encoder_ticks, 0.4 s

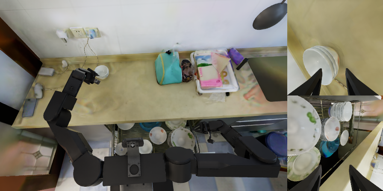R joints -39 97 83 -95 45 -32 -58, 215 -413 3, 4 78 -62, 4 62 78, 45. L joints 86 -38 -74 60 -40 -63 40, 631 276 117, 38 -37 -85, -67 52 -53, 40. Camera -11 -49 1021, 46 -2 -89, -7 -100 -1
1606,3147,2991,963,2564,1684,1383,45,3024,1620,1203,2733,1587,1331,2505,40

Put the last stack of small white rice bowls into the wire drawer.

1606,3147,2991,963,2564,1684,1383,46,3053,1668,1158,2637,1550,1346,2539,39
